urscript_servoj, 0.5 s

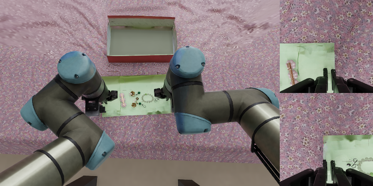R joints 96 -80 124 -135 -91 2, 438 -125 17, -1 0 -100, -8 100 0, 9. L joints 50 -82 127 -135 -90 -44, 417 132 18, -1 0 -100, -8 100 0, 8. Camera 260 -22 683, 28 2 -96, 4 -100 -1
servoj([1.6819, -1.3891, 2.1607, -2.3483, -1.5846, 0.0411]) # right
rq_move(230) # right
servoj([0.8800, -1.4393, 2.2228, -2.3613, -1.5788, -0.7609]) # left
rq_move(231) # left

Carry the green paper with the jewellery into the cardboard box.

servoj([1.6841, -1.4809, 2.0945, -2.1914, -1.5848, 0.0440]) # right
rq_move(255) # right
servoj([0.8785, -1.5371, 2.1537, -2.1948, -1.5786, -0.7624]) # left
rq_move(255) # left
